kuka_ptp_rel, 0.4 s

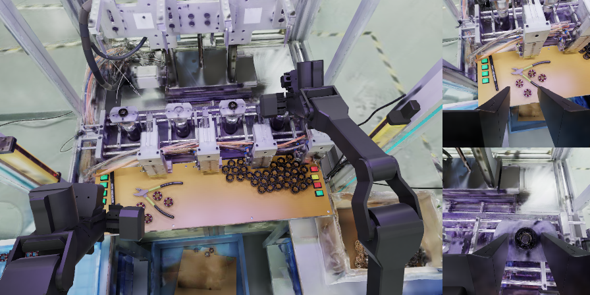R joints 3 137 111 -22 1 0, 618 -217 169, 66 3 -75, 4 -100 0, 36. L joints 1 72 46 -26 5 7, 330 240 233, 61 -8 -79, -14 -99 0, 31. Camera 149 22 832, 45 -5 -89, -9 -100 1

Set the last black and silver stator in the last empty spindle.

R: PTP_REL {A1 -0.21, A2 -3.83, A3 -3.12, A4 -0.72, A5 -0.40, A6 -0.05}
R: GRIP(60.2)
L: GRIP(31.4)
